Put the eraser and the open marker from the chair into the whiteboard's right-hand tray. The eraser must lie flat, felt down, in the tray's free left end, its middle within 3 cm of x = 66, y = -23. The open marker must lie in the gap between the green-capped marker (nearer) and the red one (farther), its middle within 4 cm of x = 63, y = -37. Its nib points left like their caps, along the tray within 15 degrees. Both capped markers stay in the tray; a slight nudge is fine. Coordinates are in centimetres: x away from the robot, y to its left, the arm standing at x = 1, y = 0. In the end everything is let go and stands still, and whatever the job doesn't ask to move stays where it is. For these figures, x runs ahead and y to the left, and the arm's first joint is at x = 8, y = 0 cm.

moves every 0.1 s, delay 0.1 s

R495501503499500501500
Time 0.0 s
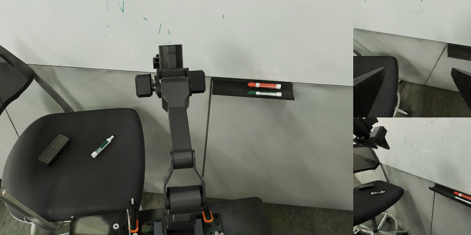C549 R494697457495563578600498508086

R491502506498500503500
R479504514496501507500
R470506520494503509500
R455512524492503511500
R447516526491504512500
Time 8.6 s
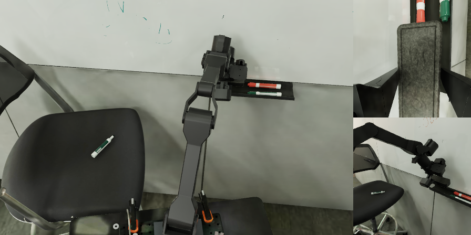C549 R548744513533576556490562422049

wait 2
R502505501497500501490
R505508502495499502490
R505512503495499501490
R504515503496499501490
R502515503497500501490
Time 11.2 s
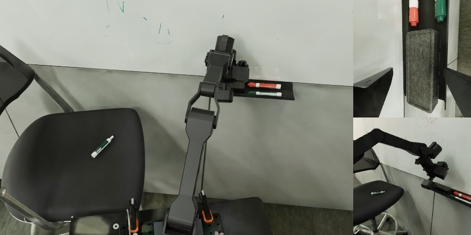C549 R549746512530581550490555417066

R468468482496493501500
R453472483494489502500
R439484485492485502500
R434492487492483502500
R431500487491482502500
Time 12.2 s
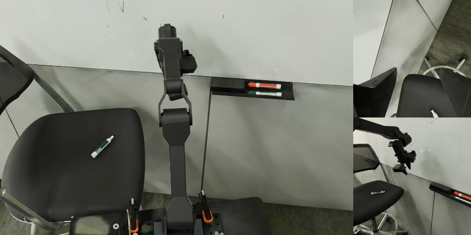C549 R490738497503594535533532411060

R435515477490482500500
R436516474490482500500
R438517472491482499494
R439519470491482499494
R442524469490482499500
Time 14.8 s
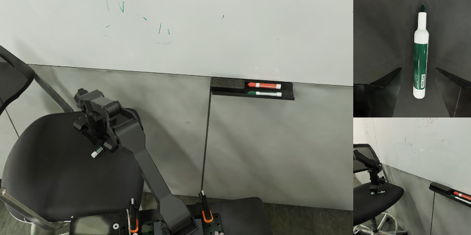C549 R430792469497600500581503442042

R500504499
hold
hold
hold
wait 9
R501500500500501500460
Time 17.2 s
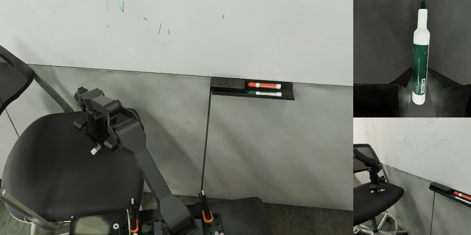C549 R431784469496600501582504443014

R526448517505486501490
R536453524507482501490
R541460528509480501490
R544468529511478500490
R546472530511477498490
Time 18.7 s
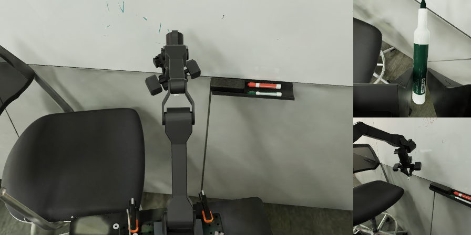C549 R502746504496590544586481547014

R560487510509481483490
R561487508509482481490
R561488505508482480490
R561489504507483479490
R562489501505484478490
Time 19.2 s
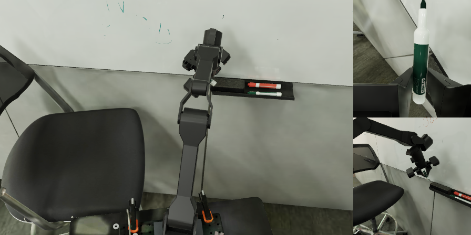C549 R533740508506582557556450566014

R563488499505484477490
R563491497503485476490
R563493497502486475490
R562497496501487475490
R562498496500487475490
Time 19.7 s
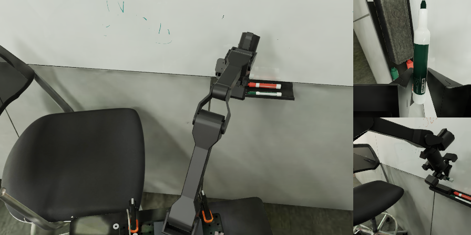C549 R564736506521573565513432572014

R556504499499489478490
R549508501498491481490
R533514506499494487490
R523518510499496491490
R511514510500498496490
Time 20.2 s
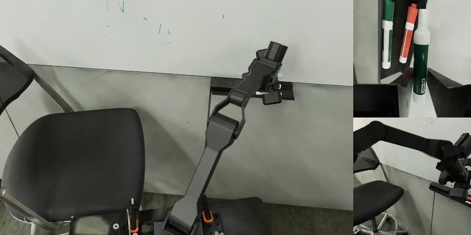C549 R586742508531567568484434573014

R505510507
R501504503
hold
hold
hold
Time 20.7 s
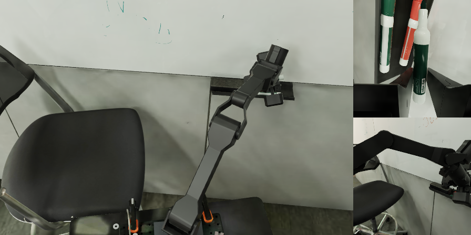C549 R587745509531567568482434573014

R500505502499501500490
R501508504
R501515506499501499490
R500519506499501498490
R501518505
R500517505
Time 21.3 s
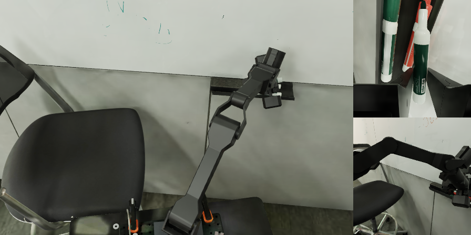C549 R587751512533567566482435574014

R500513504499500500490
R500511502
R501506501
R500504501
R500502500
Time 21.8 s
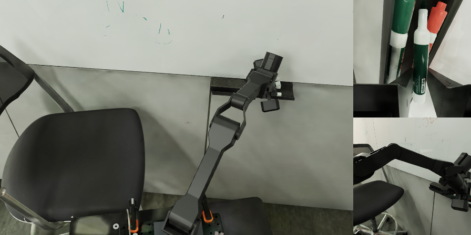C549 R587756512533568566482436575014

hold
hold
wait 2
R500500501500501500514
R499498503500501499509
R499497502500500500514
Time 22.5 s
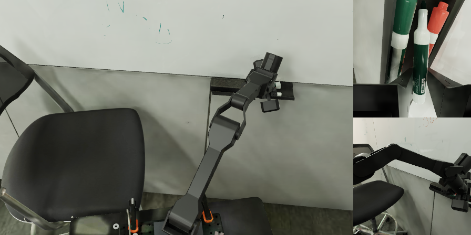C549 R587756513534567566482436575027

R499497500
R497495497
R496492494
R493481487
R490472481
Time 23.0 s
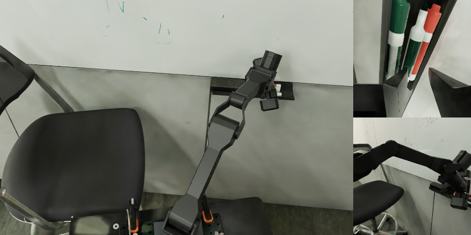C549 R585752510533568565483436575027

R488466477500500499509
R487462476500500499509
R488468480500500500513
R490473484500500500507
R494483489500500500513
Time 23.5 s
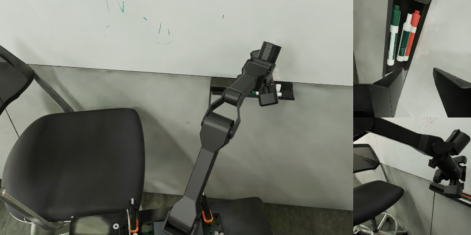C549 R579735501534567566482436575045

R497490492500500500508
R498496497500500500506
hold
hold
hold
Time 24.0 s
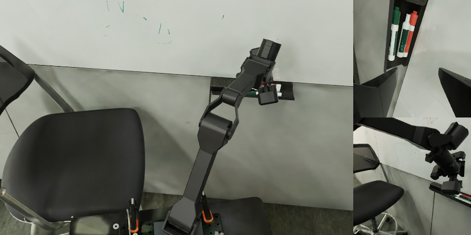C549 R579732499534567566482436575053

hold
hold
hold
hold
hold
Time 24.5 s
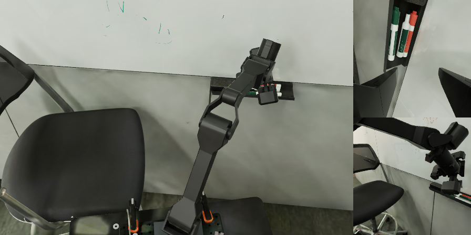C549 R579732499534567566482436574053

hold
hold
hold
hold
hold
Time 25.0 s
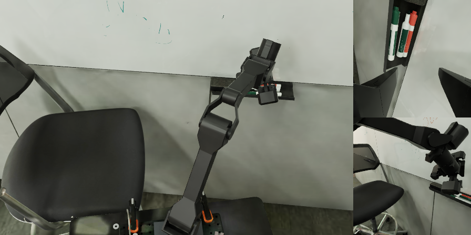C549 R579732499534567566482436574053

done
